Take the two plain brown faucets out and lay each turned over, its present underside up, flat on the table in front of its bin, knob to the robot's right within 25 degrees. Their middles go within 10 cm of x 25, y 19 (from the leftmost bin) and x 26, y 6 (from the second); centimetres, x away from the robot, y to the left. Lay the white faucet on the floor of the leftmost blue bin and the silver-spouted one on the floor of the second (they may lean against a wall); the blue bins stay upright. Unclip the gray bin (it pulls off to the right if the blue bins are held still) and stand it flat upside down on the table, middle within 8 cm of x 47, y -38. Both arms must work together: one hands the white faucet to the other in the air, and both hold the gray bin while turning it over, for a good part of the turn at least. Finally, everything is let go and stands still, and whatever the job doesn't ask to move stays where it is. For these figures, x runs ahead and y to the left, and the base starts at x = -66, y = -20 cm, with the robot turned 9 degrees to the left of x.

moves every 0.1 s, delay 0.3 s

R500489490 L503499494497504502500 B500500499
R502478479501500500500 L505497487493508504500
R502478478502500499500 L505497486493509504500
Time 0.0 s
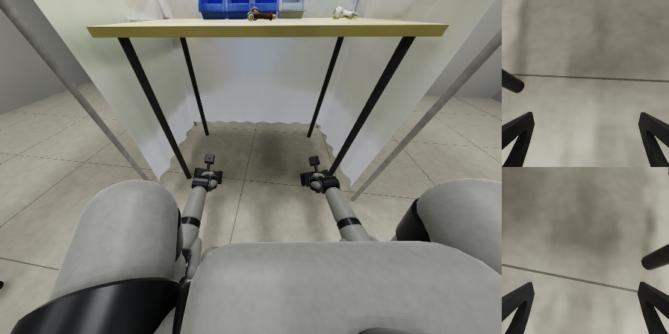C546 R581659386510567574598482503089e573605268 L443655387488565575598519499089e454604268

R505484474501501499500 L503497487494509505500
R503481472e497509471 L505500484492510506500
R503480476501501499500e495508475 L504500486493508505500
R501480476 L501497488494508505500
R499479473501501500500 L503495487493510506500
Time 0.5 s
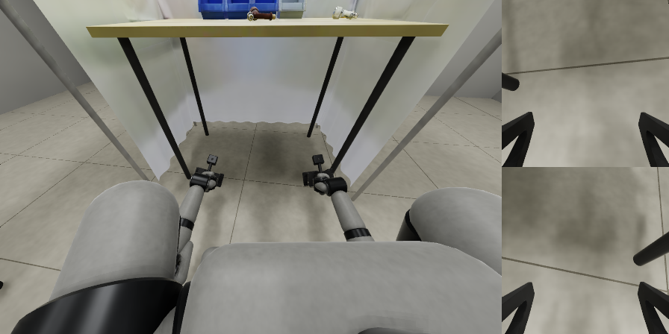C546 R580648378509564576598482503089e575607259 L447654381494572569596524484089e448602266

R500479477 L503495489493509505500
R503481476501501499500 L501492492494508506500
R502478474 L502492491494509506500
R501480476501500499500 L503493492495509505500
R501480477 L500493492494509506500
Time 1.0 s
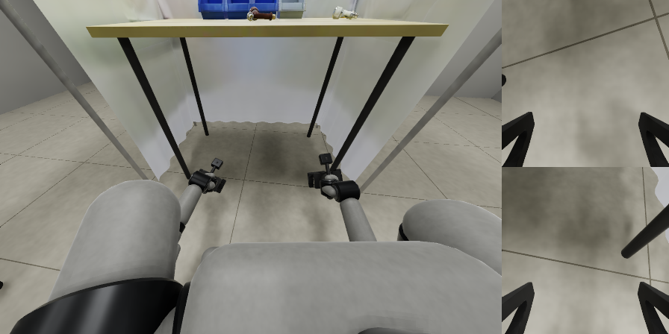C546 R580636367510561579598482501089e575609248 L450655373499580560590527466089e439598264

R501479474501501500500 L501493490493510506500
R500479477 L501492493495508505500
R502474487 L500475492494509506500
R502466497499498499500 L504458488491512507500
R503470500500499498500 L499460498496508506500
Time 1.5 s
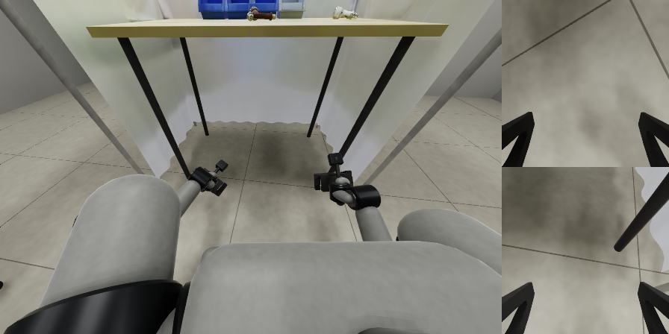C546 R580625356511559580599483498089e580607239 L454653367502587550581528448089e432590266

R502467503 L498457501497508506500
R498478499 L498476496496505504500
R500473500 L499468493494507505500
R499479498 L497473498497505504500
R501472500 L499462497496507505500
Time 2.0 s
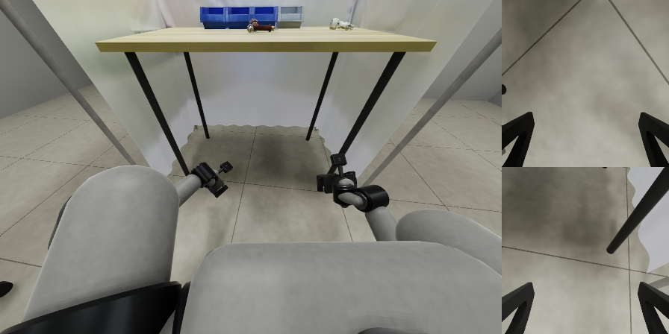C546 R582621355511559580598482500089e591601238 L457648362502592538569526433089e428580270

R500478498 L499472499497505504500
R501472500 L501463498495508505500
R500478498 L499472500497506504500
R501472500 L501462498496508504500
R500478498 L498472500498505503500
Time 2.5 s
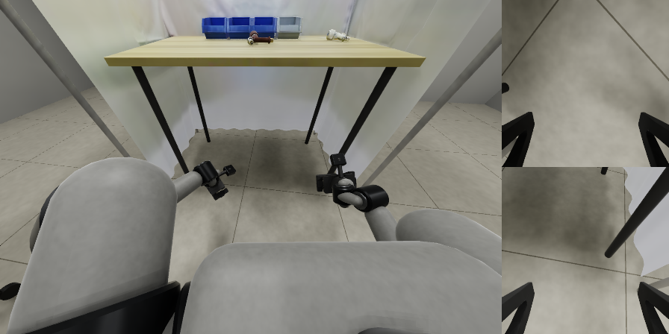C545 R579621353512559580598482498089e587601236 L456648357501596529558523422089e422573274

R501472500 L499463499496507505500
R500478498 L498472500497505504500
R501472500 L501462500496507504500
R500479498 L500471501498505504500
R501472500 L502462500496508505500
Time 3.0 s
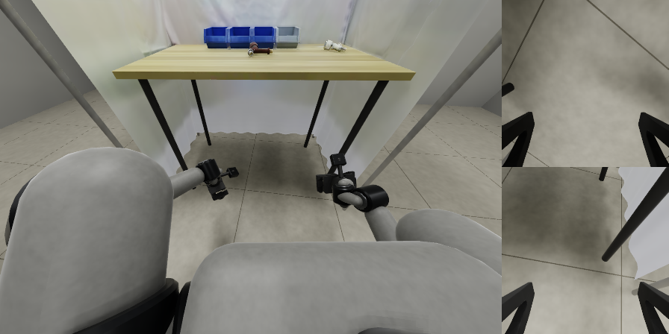C546 R582618353511559580598482500089e592598237 L462643352499598520547518414089e425562276

R500478498 L500473500497506503500
R501472500 L502463501496508504500
R500478498 L499472503498505504500
R501472500 L504462501496508504500
R501479498 L504472502497506502500
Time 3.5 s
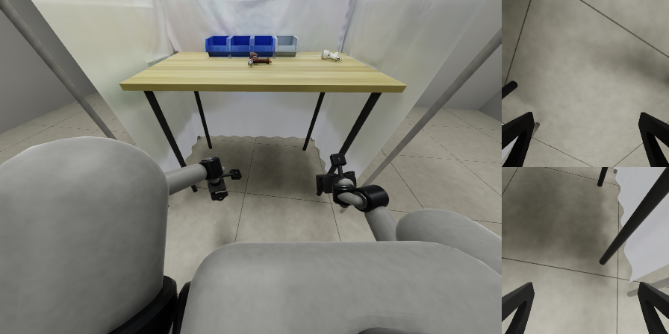C546 R581620355512559580598482499089e590600238 L461643352495599511535512407089e424558283

R501472500 L503462502496508504500
R500478498 L500472503498505503500
R500472500 L504462501496508504500
R501478498 L502472502497506503500
R501472500 L504462502501511502500
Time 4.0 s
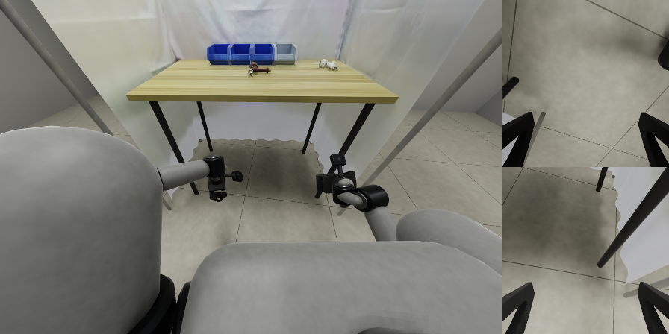C547 R580627348512559580598483498089e588607232 L461648344490599503523505403089e424559281

R501478498 L501472504502508501500
R501472500 L502464500501511501500
R500478498 L499474500501507501500
R501472500 L500464499502510501500
R501478498 L501473501502508501500
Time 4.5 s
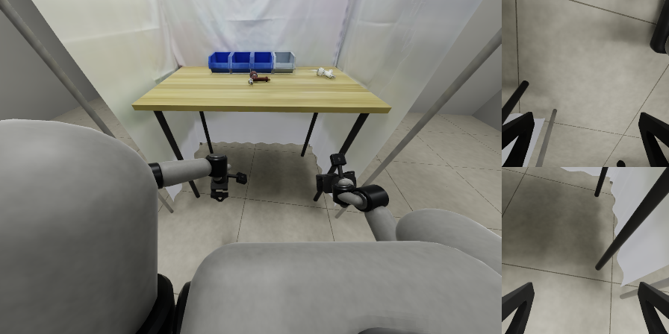C546 R577622356511559580598483499089e586602239 L461641349488599501509502400089e422550288

R501472500 L501463501502511502500
R500478498 L500473502502508502500
R501472500 L501463501502511501500
R501478498 L501473501501508500500
R501472500 L500463500502510501500
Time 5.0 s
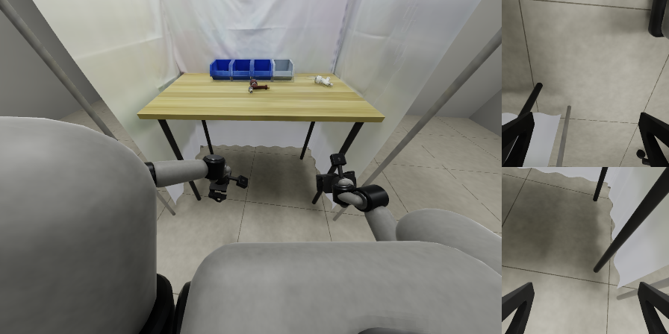C546 R579622355512559580598483499089e588601239 L464638347488599504492503400089e422546287

R500478498 L499473502502507502500
R501472500 L500463501502511502500
R501478498 L499474501501508501500
R501473500 L501463501501511501500
R500479498 L499473502501508501500
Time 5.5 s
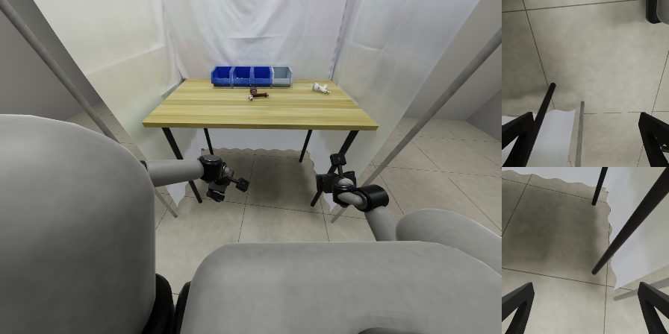C546 R582620352512559580598482498089e589600236 L468634344488599507475504403089e423540284

R501472500 L499463502502510502500
R500478498 L501473502502507501500
R501472500 L501464501502511501500
R501478498 L501473502501508501500
R501472500 L499463503502510502500
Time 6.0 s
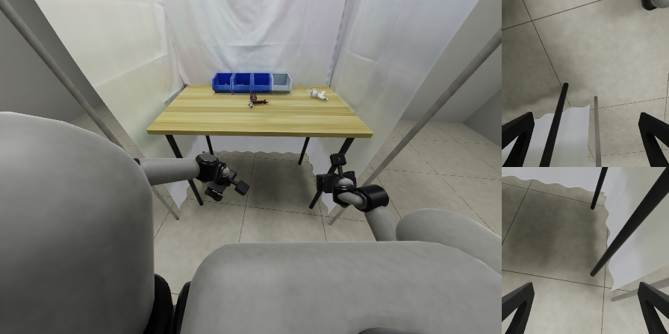C546 R579621352512559580598483498089e587601236 L466633342489599509460504409089e419538282

R500478498 L500473503502508501500
R500472500 L500463502502511501500
R501478498 L500473502501508501500
R501472500 L499463504502510501500
R501478498 L501472504502508501500
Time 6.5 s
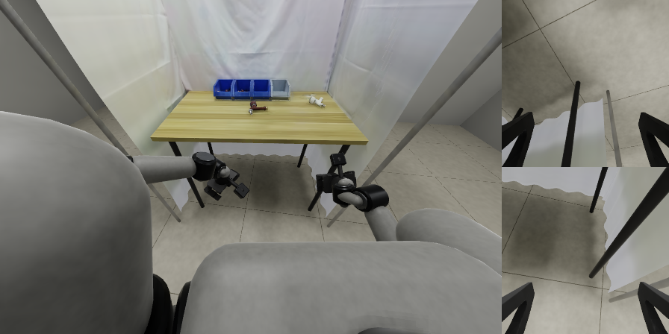C546 R582622352512559580598483498089e590602236 L471632341490599511445504417089e422536280

R501472500 L499463505503511502500
R500478498 L501474502502508501500
R501472500 L500464504502510501500
R501478498 L501472504502508500500
R501472500 L500462506503511500500
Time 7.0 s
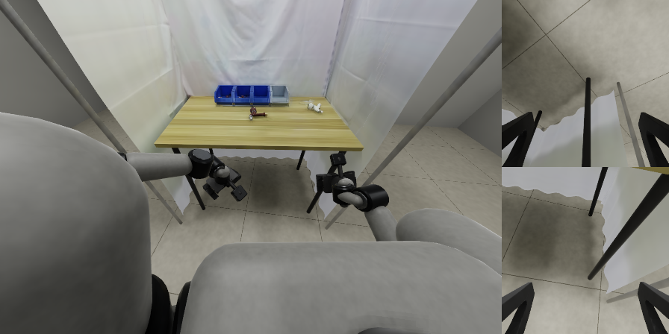C546 R582621353512559580598483498089e589602237 L471629342491599513431503428089e420533280

R500478498 L501473504502508500500
R500472500 L500463506503510501500
R501478498 L501472506502508500500
R501472500 L502462507503511500500
R500479498 L500473506503508500500
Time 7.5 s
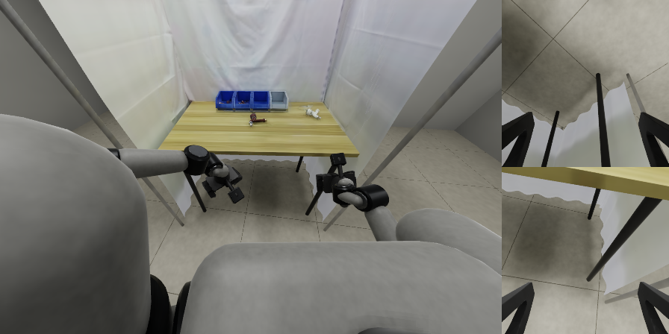C546 R581621347512559580598483499089e589601231 L472626334492599514420503439089e420530272

R501472500 L501462507503510501500
R501478498 L502472505502508500500
R501472500 L501461508503511500500
R500478497 L500471507502508500500
R501472500 L501461509503510501500
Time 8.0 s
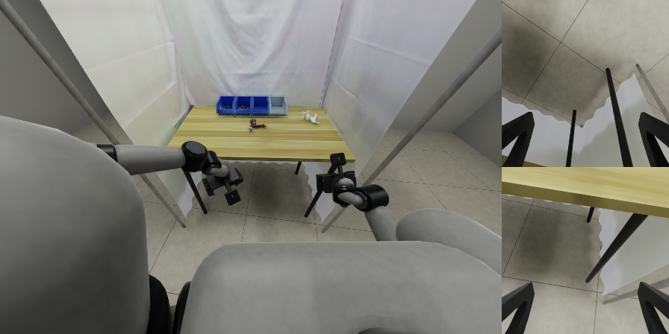C546 R581621349512559580598483499089e589602233 L473624336495599516411503454089e420528274

R501478498 L500472508502507500500
R501472500 L502461508503511500500
R500479498 L501472506502508500500
R500472500 L503461508503511500500
R501478498 L501471508502508500500
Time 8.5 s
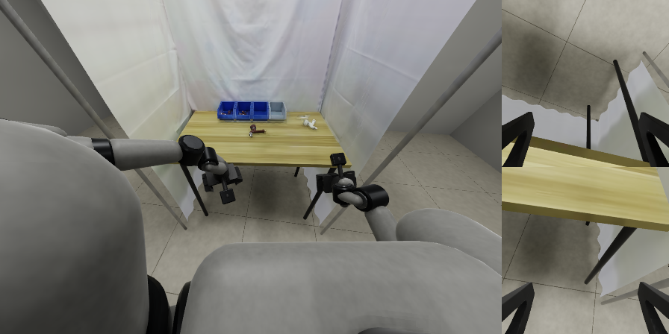C546 R580623349511559580598482499089e589603233 L472623337496599517405502468089e419528273

R501472500 L502461509503511500500
R500478498 L501472507502508500500
R500486497 L502481506502503499500
R501494498 L501492506
R501498498 L501496505
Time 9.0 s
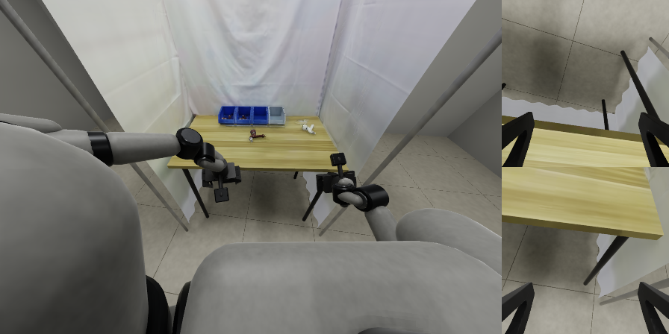C546 R582621352512559580598483499089e590601236 L473618340499598518401501485089e421525277

R501499498 L501497505
R501499498 L502497504
L501497503
L501498502
L500498501
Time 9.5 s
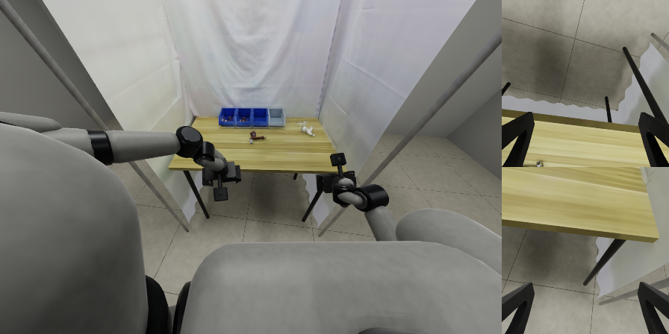C546 R581623353512559580598482499089e590603236 L473620342499598519401502486089e421527277

L500499501
R499498500
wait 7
B505500500
B510501499
B515501499
B518501500
B519502500
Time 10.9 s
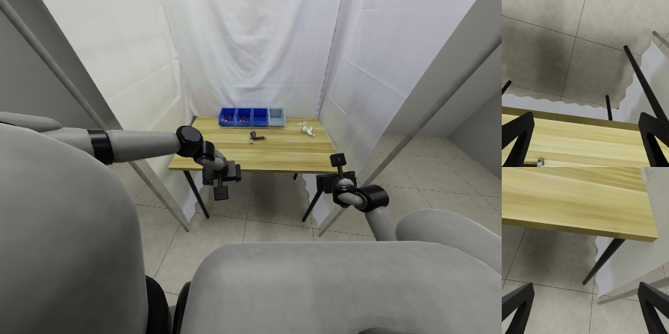C546 R581623353512559580598482499089e590603237 L473620343500598520401502486089e421527278

B519502499
B519503499
B519503500
B519503500
B519502499
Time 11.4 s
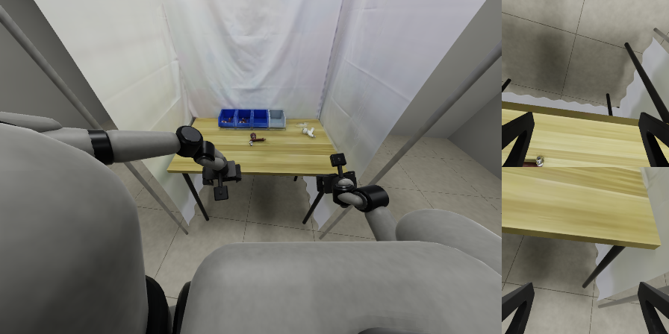C546 R587622351512559580598482499089e595602234 L479619341500598520401502486089e426526276

B519502499
B519502500
B519502500
B520503499
B520503499
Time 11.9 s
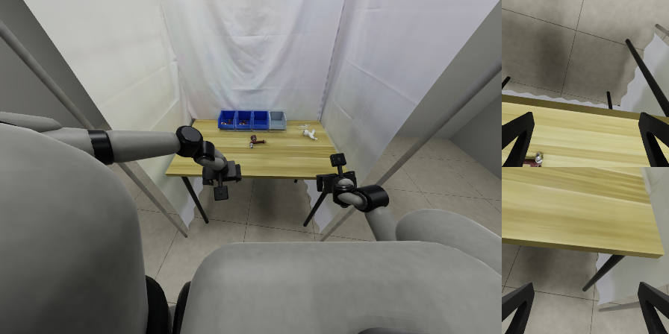C547 R578623352511559580598482499089e587603236 L470620342500598520401502486089e417527276

B520503499
B519502500
B519502500
B519502499
B519502499
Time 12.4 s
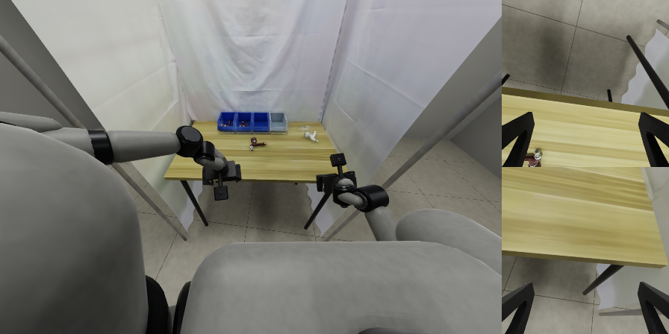C546 R580625354512559580598482498089e588605237 L472622345500598520401502487089e419529280

B519503500
B519503500
B519503499
B520502499
B520502500
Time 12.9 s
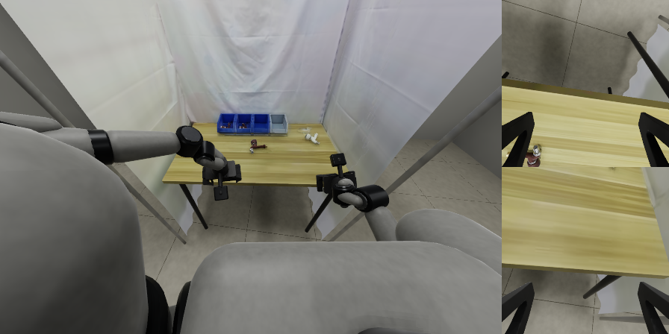C546 R583621356512559580598482499089e591601240 L475617347500598520401502487089e422525282

B520502500
B519503499
B519503499
B519503499
B519502500
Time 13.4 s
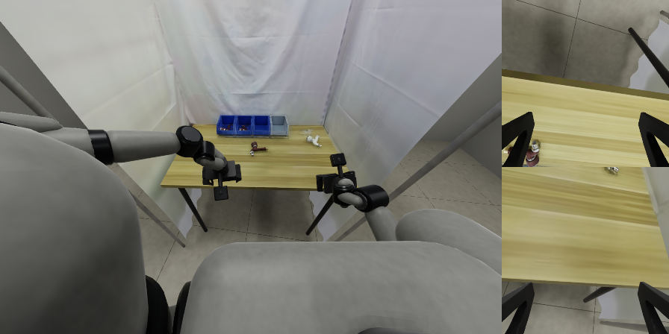C546 R582622351513559580598482498089e589602235 L474619343500598520401502487089e421526278

B519502500
B519502499
B519502499
B520503500
B520503500
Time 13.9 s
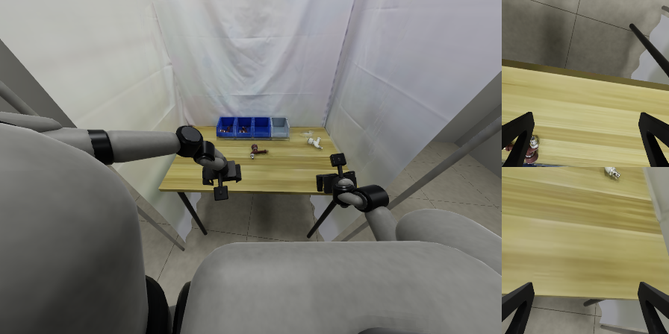C547 R583624351512559580598482499089e591604235 L475620342500598520401502487089e422527277

B520503499
B519502499
B519502500
B519502500
B519503499
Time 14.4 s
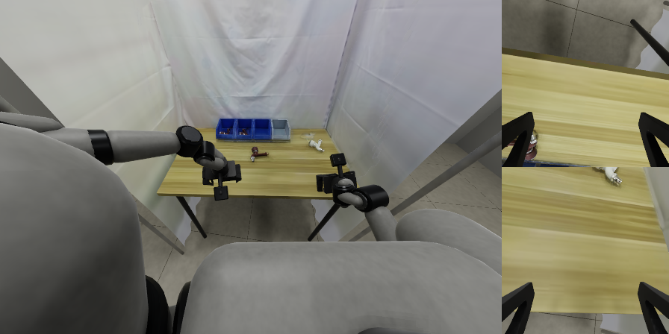C546 R582622353512559580598482499089e591601237 L474618343500598520401502486089e422525277

B519503499
B519503499
B519502500
B519502500
B520502499
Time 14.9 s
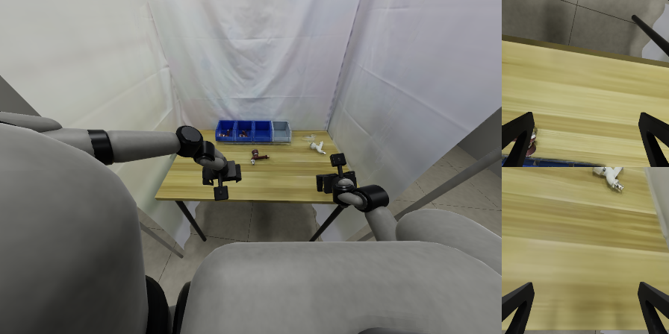C546 R585625353512559580598482499089e594605237 L477622343500598520401502486089e425529278

B520502499
B520503500
B519503500
B519503499
B519503499
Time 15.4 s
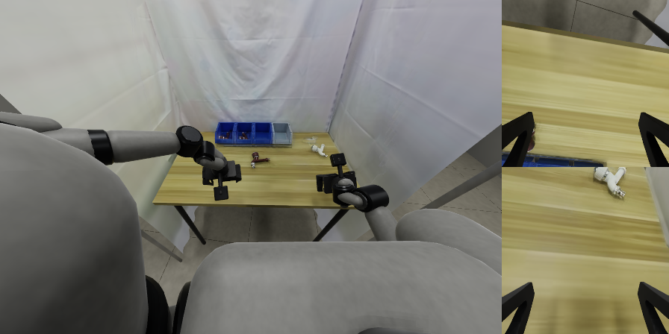C546 R578618353512559580598482498089e586598237 L470615344500598520401502487089e417522279

B519502500
B519502500
B519502499
B519502499
B519503500
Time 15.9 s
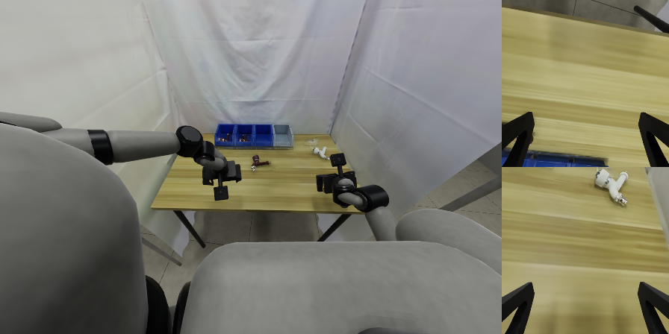C547 R582624353512559580598482499089e590604236 L474620343500598520401502486089e421528278

B519503500
B520503499
B520502499
B520502500
B519502500
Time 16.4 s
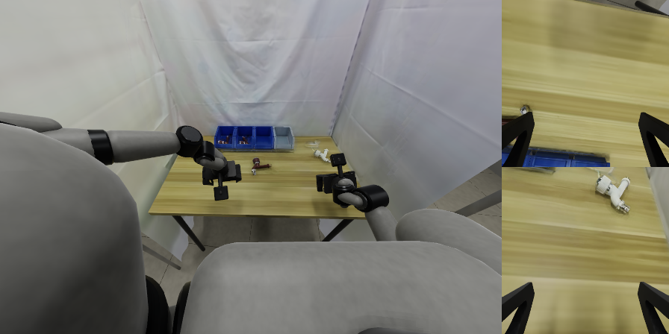C546 R579626351512559580598482498089e587605235 L471622342500598520401502487089e418529277

B519503499
B519503499
B519503499
B519502500
B519502500
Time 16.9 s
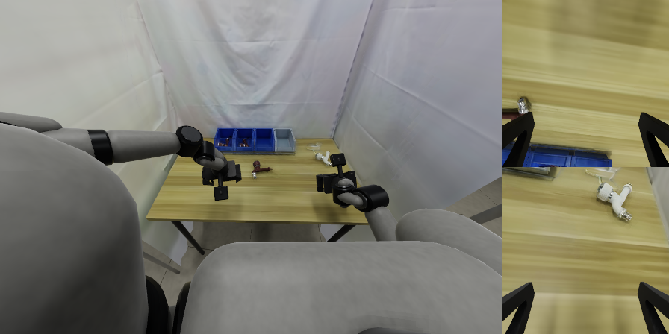C547 R581624352512559580598482498089e589604235 L473620343500598520401502487089e420528278

B519502499
B519502499
B520503499
B520503500
B520503500
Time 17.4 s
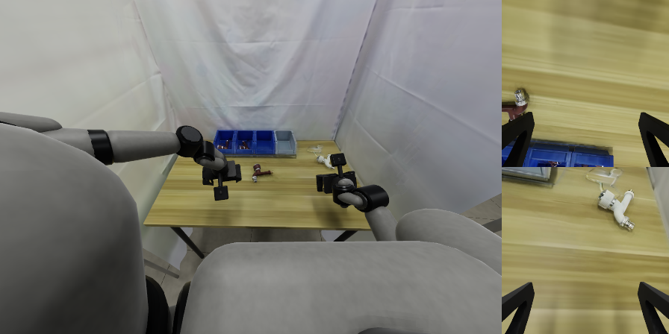C546 R585626354513559580598482498089e593606238 L477623345500598520401502487089e424530280

B519503500
B519502500
B519502499
B519502499
B519502499
